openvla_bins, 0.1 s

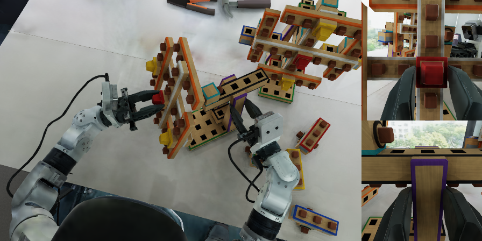R 133 -35 602, -44 -83 35, 90 -41 16, 31. L -50 -45 591, 95 -29 -13, 20 87 -45, 31. Camera 687, 0 -38 -92

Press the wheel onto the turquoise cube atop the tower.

128 128 128 128 128 128 0 128 128 128 128 128 128 0
